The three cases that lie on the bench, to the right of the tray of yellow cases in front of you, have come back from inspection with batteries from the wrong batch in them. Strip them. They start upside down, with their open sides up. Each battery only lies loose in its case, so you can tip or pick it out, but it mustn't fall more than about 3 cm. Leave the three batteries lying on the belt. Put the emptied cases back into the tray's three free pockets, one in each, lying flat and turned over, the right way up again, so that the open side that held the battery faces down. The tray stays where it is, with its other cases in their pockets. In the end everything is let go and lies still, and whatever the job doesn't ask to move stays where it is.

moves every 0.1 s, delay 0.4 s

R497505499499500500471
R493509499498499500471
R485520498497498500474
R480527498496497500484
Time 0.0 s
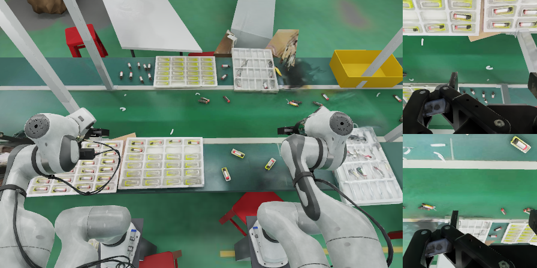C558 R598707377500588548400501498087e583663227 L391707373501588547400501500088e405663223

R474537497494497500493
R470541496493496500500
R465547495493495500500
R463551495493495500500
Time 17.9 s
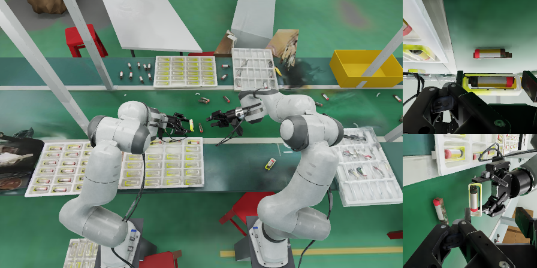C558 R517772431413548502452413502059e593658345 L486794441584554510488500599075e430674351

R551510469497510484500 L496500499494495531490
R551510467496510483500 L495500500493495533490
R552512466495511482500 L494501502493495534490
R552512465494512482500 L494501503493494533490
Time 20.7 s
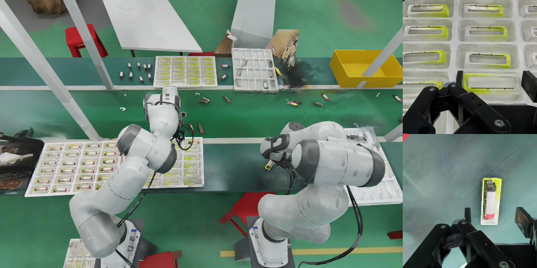C558 R604790380500600500423500564059e589637309 L462790400501577436400500498075e454679340

hold
R499510501 L500504500
R497520501 L500509499
R497526502 L500515499
R500523503 L500517501
R501516503501501500486 L501514502
R500513502501501500486 L501511502
R500507501500500500460 L501506501499500500514
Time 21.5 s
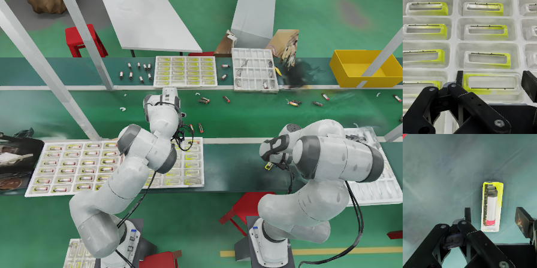C558 R603797380500600499423500564059e592638314 L462793400501577436400500498075e454680340

R500502501500500500460 L501503500499500500506
R501500502500500500460 L501494501500500499506
R500500501500500500464 L501488501
R495493503500499500473 L500481500
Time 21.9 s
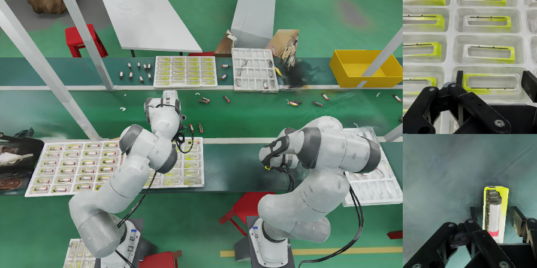C558 R603802380500600500424500565046e595641320 L462797400501577436400500498075e454682341

R490485506501498501474 L499480499
R481477510502497502474 L502482502504503498508
R477476510502496503490 L503485504508505495508
R471482513503495504490 L506486507514508490506
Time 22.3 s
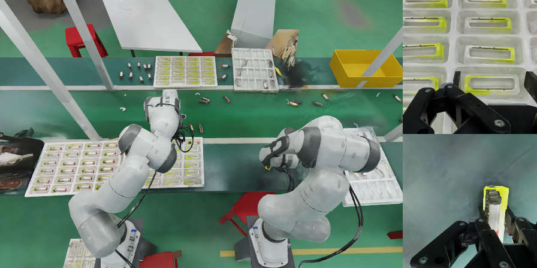C558 R603801380500600500423500564026e594641319 L462793400502577436400501497081e453679340

R469486516504494505490 L507487510518511485500
R460489521505493509490 L509487513521515479500
R455488524506492511490 L511488514521519476500
R446488528508490514490 L511491516520521474500
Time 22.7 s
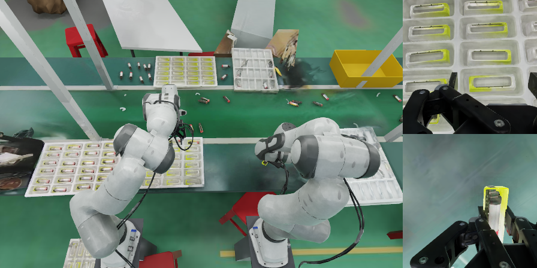C558 R594792385496600503420495559026e589638313 L464786403504584445401509506088e451671335

R443489530509490515490 L513493516518523472500
R439490533509490517490 L512496517517523474500
R438490535509488518490 L511497516516522477500
R436490535508488520490 L514498515518520480500
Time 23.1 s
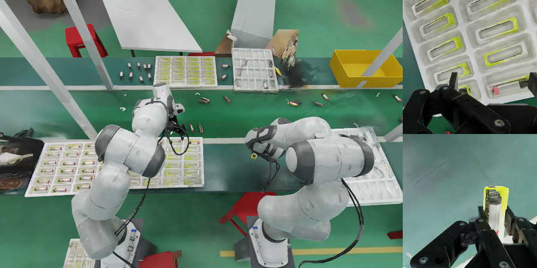C558 R574787394481598510414479547026e585638313 L469780410522593471414533540088e444658327

R436491535507489521490 L513499516521518481500
R437492536507489521490 L513499517523517479500
R438492536506489520490 L514498517523516477500
R441493533505489519490 L513499519522514474500
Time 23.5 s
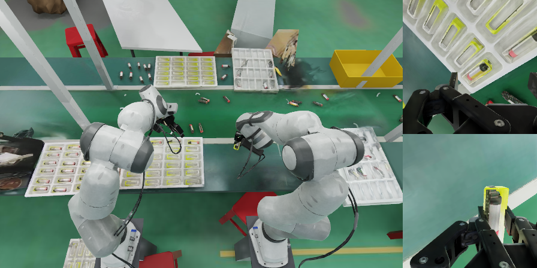C558 R547782407454587515417451528026e585641321 L473778417546587483448542575088e436654329

R443492532504490519490 L514500519521512473500
R449494529503492518490 L514500519517508472500
R453494528502492516490 L513499518514506473500
R462495523502493513490 L511498516510505476500
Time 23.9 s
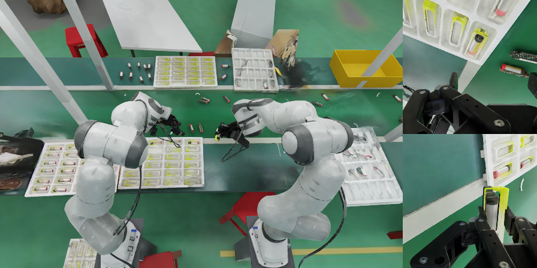C558 R523779418431571511430430513026e588648334 L478777423566575496477525594088e432655332

R468495519501494511490 L509498515507503479500
R479497513500497508490 L507498511504502486500
R487498510500498505490 L505500507502501491500
R495499505 L503498504501500496500
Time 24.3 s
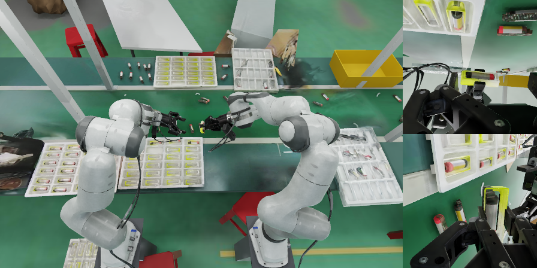C558 R499776430413549501451413501026e591662350 L483776430592540502496504600088e426663344

R498498502 L501499503
hold
hold
hold
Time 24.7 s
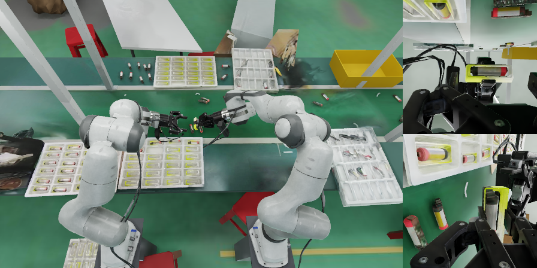C558 R493775433409542498458409500026e591668355 L485775433596526502498501600088e424670350

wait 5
L504501500
L508502500
L512503500
L513503500
L514503500
L514504500
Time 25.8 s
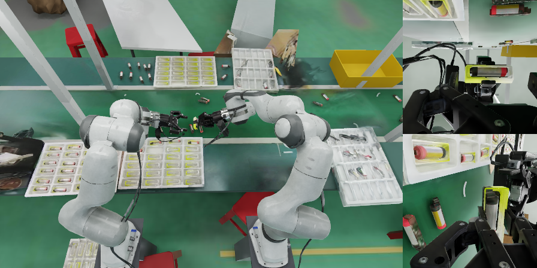C558 R493775433409542498458409500026e591669355 L487776433597526502498500600088e424671351

L512504500
L509503500
L504501500500500500460
L501500500500500500460
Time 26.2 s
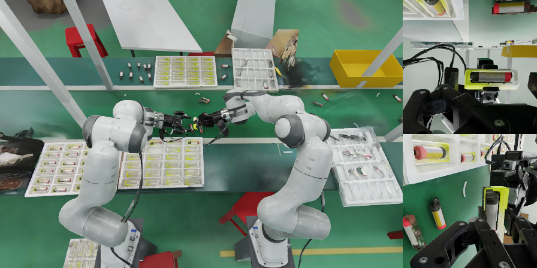C558 R493775433409542498458409500026e591669355 L493777433597526502498500600088e426672351

L500500500500500500460
L501500499500501500460
R499500501500500500532 L501500499500501500460
R499500501500500500532 L501500499500501500460
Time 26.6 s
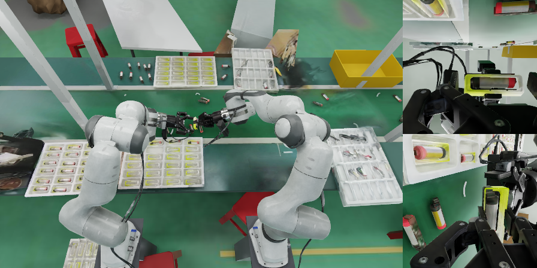C558 R493775433409542498458409500026e591669355 L495778434597526503497500600077e427672351

R506496500500500500532 L499501498500501500460
R515494499500500500524 L496502501
R527489498500500500515 L488507504500499502490
R532486497500499500506 L483511506500498504490
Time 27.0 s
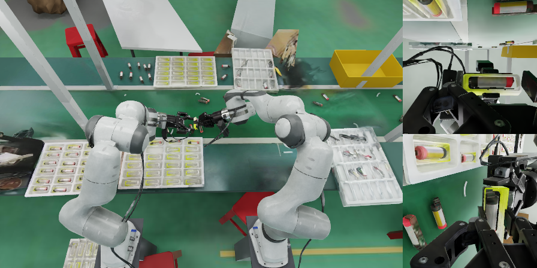C558 R492775433409542498458409500035e592668355 L495778433597526502498500600075e427673351

R534487495500499497528 L473519510500497509490
R535488492499499493528 L468525513500497513490
R538488487499499488525 L464528515499496516490
R542487485499499485516 L465529516499495517490
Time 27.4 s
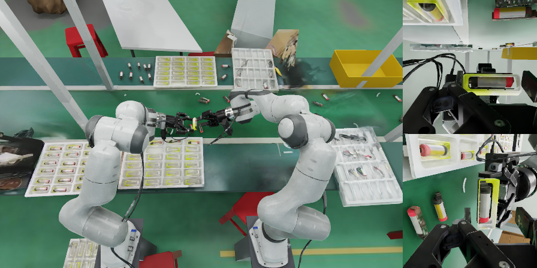C558 R502770434409542499458409499059e594664351 L491781434596529503497500600075e427673352

R542489484499500483507 L470525513499494519490
R538491484499500484500 L476520510498494520490
R527495487499500487500 L487510505498495521490
R519497491499500491500 L493503502497496521490
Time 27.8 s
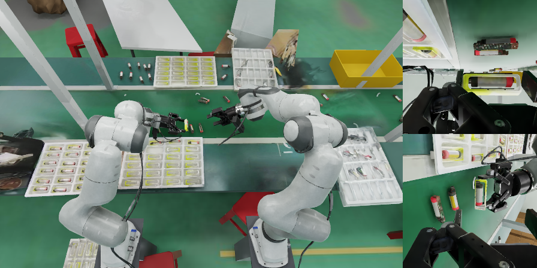C558 R515766432415553499447415499084e595656344 L478791439588546507491500600075e427674352

R509500496499500496500 L496500500496495526490
R504501498 L495501499495495530490
R501501499 L497500499494495532490
L495500500493495532490
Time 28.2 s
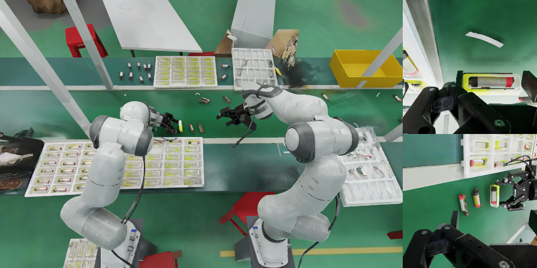C558 R530762427428570499430428499088e591647332 L469798443567573512483500599075e434672347

L492500503493495531490
L494500502493494529490
L494498501494492522490
L493497501495491517490
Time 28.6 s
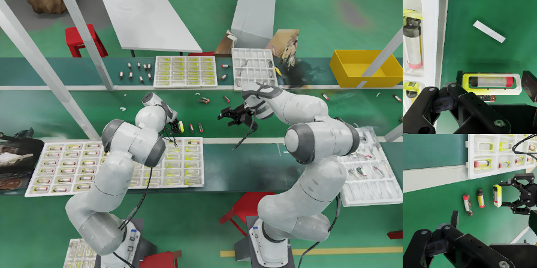C558 R531762427429570499430429499088e591646331 L468799442528596507476500597075e447672340

L486488492496486511490
L482479484497481508490
L479478475497479506490
L477483472496478507490
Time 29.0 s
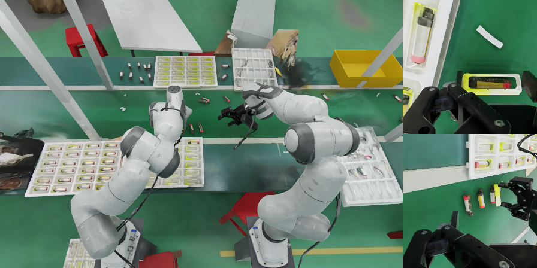C558 R531762427429570498430429499088e591646331 L467799441497600499467500594075e457678336

L475493471493476509490
L475497470491474510490
L471498468489472510490
L469499466487471510490
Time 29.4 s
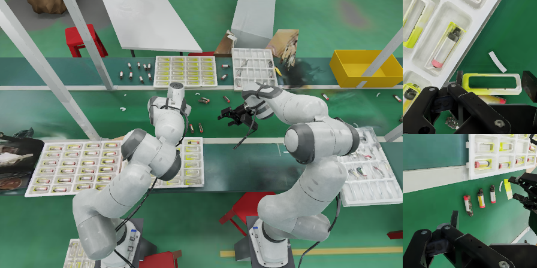C558 R531762427429570498430429499088e591646332 L460792434487599490441501581075e459676333

L469498465485471508490
L471499466484471506490
L476499471485474503490
L479500474487477502490
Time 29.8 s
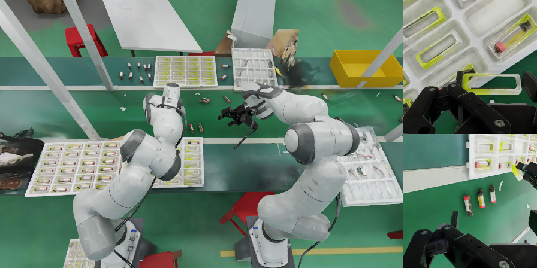C558 R531762427429570498430429499088e591646332 L449790419482593468413500550075e458675333

L487500483491484501490
L492500488494490500490
L498500495498496500490
hold
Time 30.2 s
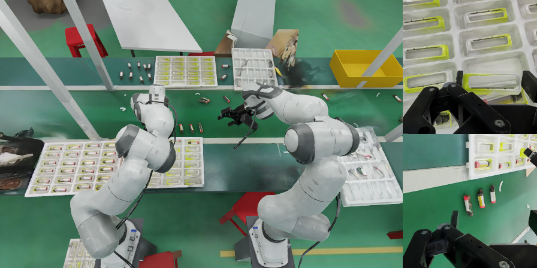C558 R531762427429570498430429499088e591646332 L436790402496580440400500506075e452677339

hold
hold
hold
hold
